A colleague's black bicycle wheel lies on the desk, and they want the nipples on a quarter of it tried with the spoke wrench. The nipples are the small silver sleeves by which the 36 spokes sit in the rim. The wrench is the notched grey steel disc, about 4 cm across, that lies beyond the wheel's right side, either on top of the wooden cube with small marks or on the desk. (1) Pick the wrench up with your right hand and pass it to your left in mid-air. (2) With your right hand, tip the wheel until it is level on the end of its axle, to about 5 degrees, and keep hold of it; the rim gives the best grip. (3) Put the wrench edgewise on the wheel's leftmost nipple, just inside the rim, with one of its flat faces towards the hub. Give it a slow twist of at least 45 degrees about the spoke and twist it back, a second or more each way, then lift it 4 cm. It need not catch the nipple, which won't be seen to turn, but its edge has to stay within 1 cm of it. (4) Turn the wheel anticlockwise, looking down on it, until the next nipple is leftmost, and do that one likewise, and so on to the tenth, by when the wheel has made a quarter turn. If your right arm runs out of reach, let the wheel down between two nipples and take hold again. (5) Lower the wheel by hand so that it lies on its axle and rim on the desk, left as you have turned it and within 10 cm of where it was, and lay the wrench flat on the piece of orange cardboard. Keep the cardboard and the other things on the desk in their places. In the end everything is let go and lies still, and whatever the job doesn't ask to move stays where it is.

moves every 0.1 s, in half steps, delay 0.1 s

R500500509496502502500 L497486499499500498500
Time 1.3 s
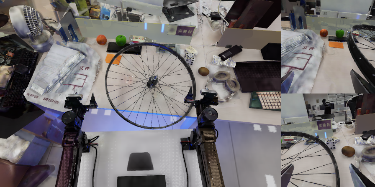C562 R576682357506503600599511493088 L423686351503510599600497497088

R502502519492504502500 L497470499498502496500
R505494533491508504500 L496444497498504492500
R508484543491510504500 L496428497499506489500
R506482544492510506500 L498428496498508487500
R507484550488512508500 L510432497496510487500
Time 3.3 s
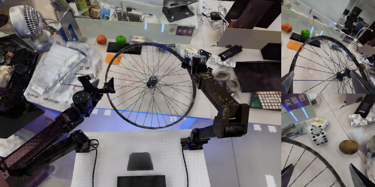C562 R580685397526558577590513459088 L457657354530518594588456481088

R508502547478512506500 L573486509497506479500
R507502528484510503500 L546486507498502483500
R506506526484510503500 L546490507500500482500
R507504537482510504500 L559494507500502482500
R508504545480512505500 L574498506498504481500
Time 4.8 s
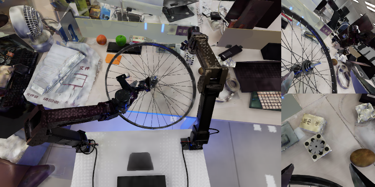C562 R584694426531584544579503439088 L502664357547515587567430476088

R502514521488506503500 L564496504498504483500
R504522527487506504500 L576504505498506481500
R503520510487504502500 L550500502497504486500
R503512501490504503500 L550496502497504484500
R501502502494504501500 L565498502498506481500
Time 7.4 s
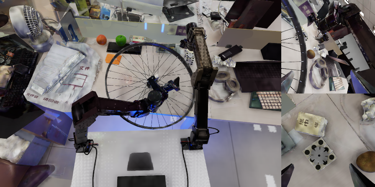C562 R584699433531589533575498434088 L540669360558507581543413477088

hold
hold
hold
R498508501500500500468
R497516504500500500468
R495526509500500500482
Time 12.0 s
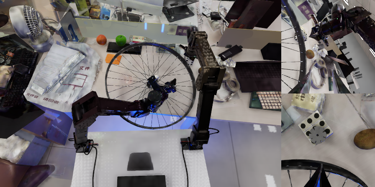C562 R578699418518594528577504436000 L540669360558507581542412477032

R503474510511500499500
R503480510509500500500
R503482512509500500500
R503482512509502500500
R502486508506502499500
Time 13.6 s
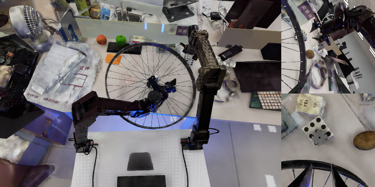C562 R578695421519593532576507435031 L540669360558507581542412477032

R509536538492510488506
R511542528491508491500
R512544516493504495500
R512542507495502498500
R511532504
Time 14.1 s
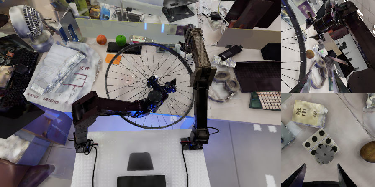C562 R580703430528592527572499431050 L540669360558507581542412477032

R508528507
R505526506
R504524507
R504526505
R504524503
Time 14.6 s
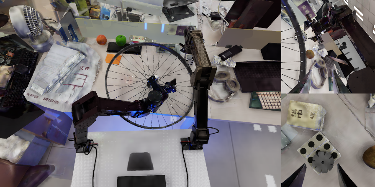C562 R582707431528592528571499430050 L540669360558507581542412477032

R504524503
R504524503
R501520502
R500516500
R500512500
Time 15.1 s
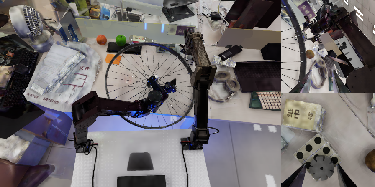C562 R583709432528592528571499430050 L540669360558507581542412477032

R497512499
R499510498
R499510498
R497510499
R498506501
hold
R499504498
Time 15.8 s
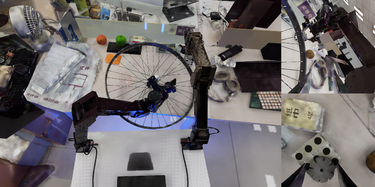C562 R583710432528592527572499430050 L540669360558507581542412477032

R498504496
R499504498
hold
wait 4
R497502495
R496502491
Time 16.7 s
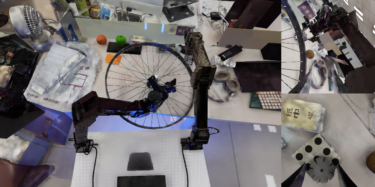C562 R583710432528592527572499430050 L540669360558507581542412477032

R496502491
R496502493
R496502493
R496502491
R496502491
R496502493
R496502493
R496502493
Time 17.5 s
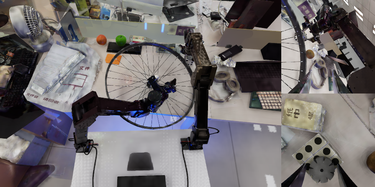C562 R583710432528592528572500430050 L540669360558507581542412477032

R497502495
hold
hold
R499502498498500501460
R499500498500500500460
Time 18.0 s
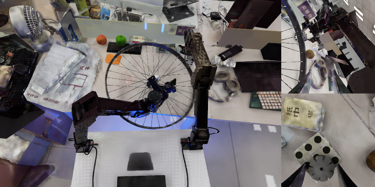C562 R582710431528592528572499431043 L540669360558507581542412477032

R504500500499500498465
R505500502502500499465
R504500503502500499465
R504500505
R505500502
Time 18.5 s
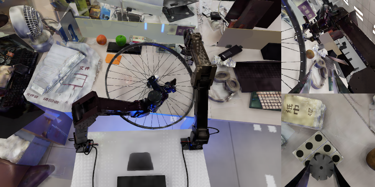C562 R582710431527592527572499431036 L540669360558507581542412477032

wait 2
R501496502
R502492499
R500478496
R500464491
R497442486
R497420488506502499490
R489406478510500502490
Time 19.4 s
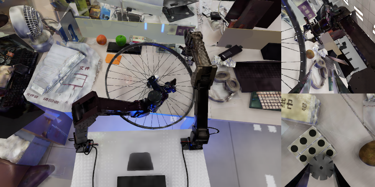C562 R582708427527594522572495431036 L540669360558507581542412477032

R482400467513500505490
R472416456515498513490
R466434452518496518490
R468446462520496517490
R465448466522496518490
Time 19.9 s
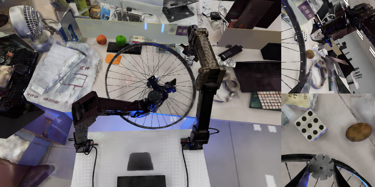C562 R578694414519595524574502433036 L540669360558507581542412477032

R462450463521496521490
R459448458522496523490
R461448457523496524490
R460450455523494524490
R461452457520494523490
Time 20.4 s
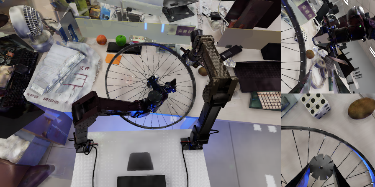C562 R570688401504595531575518436036 L540669360558507581542412477032

R458452456520496523490
R458450454520496523490
R458452456520496523490
R459452458518496518490
R458454460516498514490
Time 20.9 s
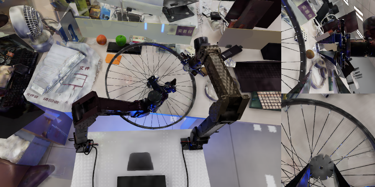C562 R561681385485591538572536441036 L540669360558507581542412477032

R462456463515498513490
R478468482511500508490
R480472487509500505490
R479472488508502503490
R480468485510502502490
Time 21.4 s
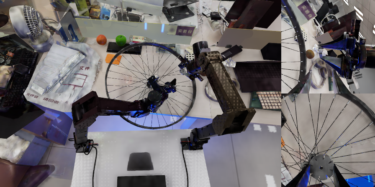C562 R555676376479589540571542444036 L540669360558507581542412477032

R486472489510502502490
R488476495509502500490
R490478498509502500490
R490476498510504502490
R490476498510504502490
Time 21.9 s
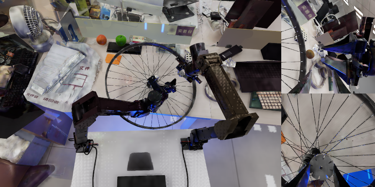C562 R551674372479589541571543444036 L540669360558507581542412477032

R490476498510502502490
R492478502507502501490
R495480504507502501490
R498480510510502502490
R497480512510502502490
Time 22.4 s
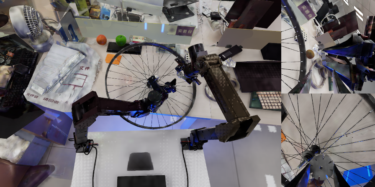C562 R550673370479589540571542444036 L540669360558507581542412477032

R497480512510502502490
R497480512510502502490
R499484512510502502490
R499488507507500501490
R500494504
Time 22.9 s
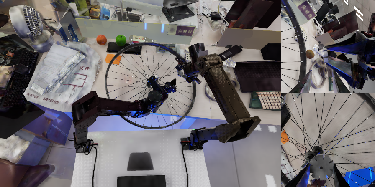C562 R550671371478588543570545445036 L540669360558507581542412477032

hold
hold
L504500505
L508498507
L518498518
L527496527
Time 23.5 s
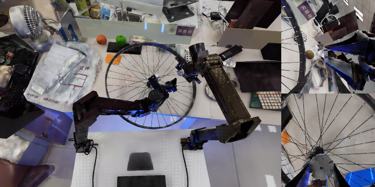C562 R550671371478587544570545445036 L542669361558506581542412477032

L527498529
L525500524
L520502519
L513502514
L510500511
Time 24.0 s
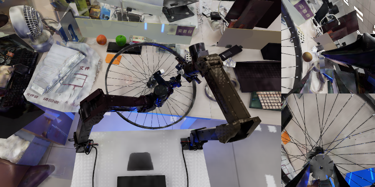C562 R550671371478587544570545445036 L547668366558507581542412477032

L510500511
L511502513
L509502514
L506502508
L505500506
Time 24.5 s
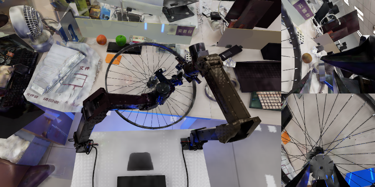C562 R550671371478587544570545445036 L549669369558507581542412477032

L506500508
L504500505
hold
hold
hold
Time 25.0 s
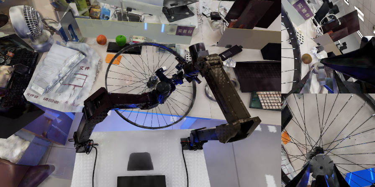C562 R550671371478587544570545445036 L550669371558507581542412477032

L502500499500500500468
L502500499500500500468
L500500500500500500482
L500504500501500502492
L500504500501500502492
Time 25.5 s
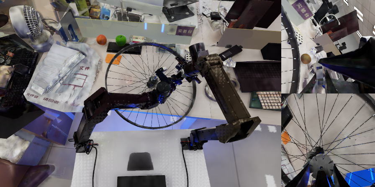C562 R550671371478587544570545445036 L550668371558506581542412477009

L500504500501500502492
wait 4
R499500498500502500517
R499500498500502500517
R500500500500500500514 L500502500500500500493
L500490500500500496493
L500488500499500494493
L500488500
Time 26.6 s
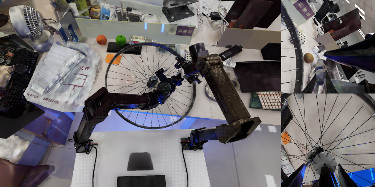C562 R550670371478587544570546445052 L550670371558508581545414476008

L500488500
L495488494
L489490486
L473490473500500500493
L461492466497500504493
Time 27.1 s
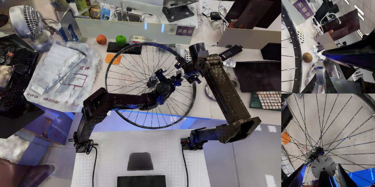C562 R550670371478587544570546445052 L549669369559508580543413477008

R505502496 L440490478495500513493
R511502490 L428492493491502522493
R510500488 L447500501492502520493
R515500480 L446508508491502522493
R523504469 L436512511490506529493
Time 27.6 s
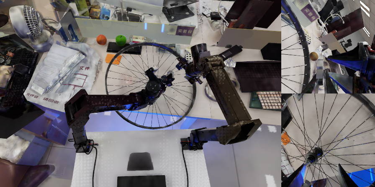C562 R552670370479587545570546445052 L536665365559516580550416480008

R524504468497500499500 L435506512490506529493
R516510459495504498500 L432502515490504529493
R509520449493506499500 L429510510487506533493
R509520449495508498500 L436512509486504531493
R501526446494512496500 L436506511488504530493
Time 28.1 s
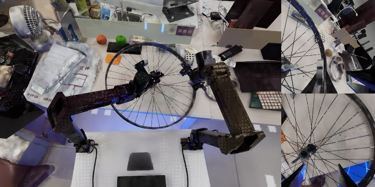C562 R556672361480588544569544443052 L520664369556534575566426484008

R490534438491516495500 L432504511488506530493
R489534441489518496500 L434502510487506528493
R492534442491520495500 L432502511488504530493
R490538438491520495500 L429504510488506530493
R491536440491520495500 L431506509488506530493
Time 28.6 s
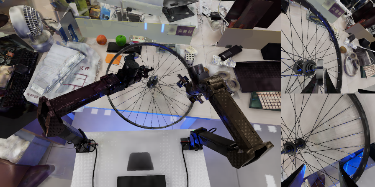C562 R552679348486590541565539435052 L505663372550551570579440488008

R493536439491522495500 L431502509488506530493
R492538437490524494500 L428504508486506531493
R493536441490522494500 L432502506487506528493
R496536442492524493500 L429506510487506528493
R494536438492524493500 L427510514486506531493
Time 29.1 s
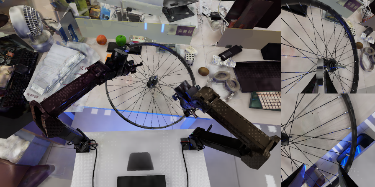C562 R548687334493593536559533426052 L491661375541565564588454490008

R496534442492522493500 L433514513487506528493
R498536450495522494500 L432524515487506528493
R499538456495522494500 L429526519486506527493
R498536459495520494500 L432526520486506527493
R498532468497518495500 L433528522486506527493
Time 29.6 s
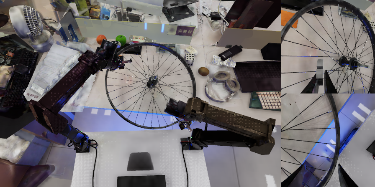C562 R545695321500595531551527418052 L475662380529576558595471489008

R498532474497516495500 L431530523486506527493
R499532480499512494500 L433530522487506524493
R499520489500508496500 L456520510490504516493
R502510495501506497500 L468516507491504513493
R505508496 L467516509492504515493
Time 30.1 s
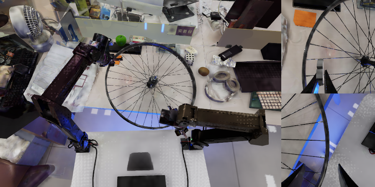C562 R543702314505596528544523413052 L460666387517584551598487488008

R506508495 L461520510492502515493
R507508496500504496500 L463518507491500513493
R505506497 L471514505493500512493
R507506496 L475512503494502510493
R508504498 L484512499495502507493
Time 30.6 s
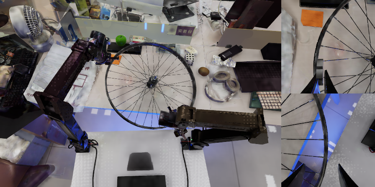C562 R542703314505596528542523412052 L454668390511587548599494487008

R509504500 L484510499495500507493
R509502500 L483512502495500507493
R509502500 L481512502493500508493
R506500499 L479512502493500508493
R504500500 L482510500495500507493
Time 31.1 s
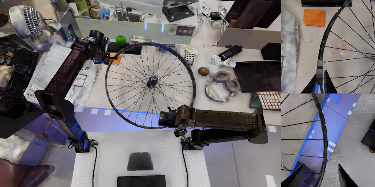C562 R542703313506596528542523412052 L451669391509588547599497486008

L488508497495500504493
L491508495
L493508495
L496508495
L496508495
L496506495
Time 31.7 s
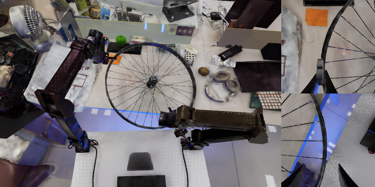C562 R543704313507596528542523412052 L450670391508588546599498485008

L496504497
L497502499
hold
hold
hold
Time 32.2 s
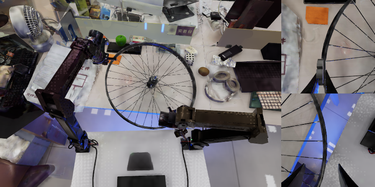C562 R543704313507596528542523412052 L449670391507589545599499486008

hold
R500506500498500501490
R499512503498500501490
R495528504496500502495
R494540505495498503500
R494546505495498503500
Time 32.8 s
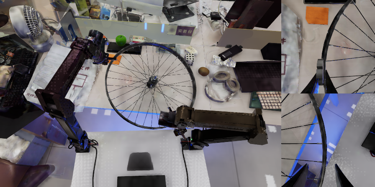C562 R543707314508596528541522412043 L449670391507589545599499486008

R494542505495498504500
R494534505495498504500
R495528504
R495524503
R496520502
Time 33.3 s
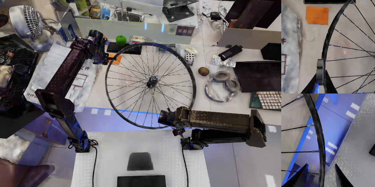C562 R544715316507596526541521411043 L449670391507589545599499486008

R496518502
R496516500
R496516500
R496516500
R496510500
